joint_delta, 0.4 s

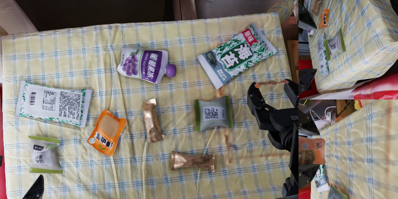R joints 4 -58 57 -116 118 3 51, 320 -215 47, 71 0 -70, 0 100 0, 60. L joints 54 9 19 -126 174 -13 40, 206 271 82, 63 -37 -68, 50 86 0, 79. Camera 154 38 923, 19 -2 -98, -10 -99 0

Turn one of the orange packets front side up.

R525515512529531531490498 L500500500500500500500501
